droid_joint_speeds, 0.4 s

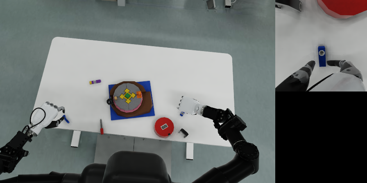R joints 70 -51 -12 69 -124 -23 33, 411 -272 33, 2 -2 -100, 52 86 0, 23, tips 12 128 187, 15 172 205, -4 127 155, -24 136 149, -45 144 144. L joints -34 102 -3 -115 88 44 -18, 296 330 180, 26 -65 -72, 94 -1 34, 16, tips 15 111 199, 12 162 213, 23 124 157, 41 135 149, 59 146 140. Camera 66 -23 1223, 34 1 -94, 9 -100 2

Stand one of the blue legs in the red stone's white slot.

[-0.12, 0.19, -0.02, -0.30, -0.01, -0.21, 0.08, 0.71, 0.000, 0.000, 0.000, 0.000, 0.000, 0.000, 0.000, 0.000, 0.000, 0.000, 0.000, 0.000, 0.000, 0.000, 0.000, 0.00, 0.00, 0.00, 0.00, 0.00, 0.00, 0.00, 0.81, 0.000, 0.000, 0.000, 0.000, 0.000, 0.000, 0.000, 0.000, 0.000, 0.000, 0.000, 0.000, 0.000, 0.000, 0.000]
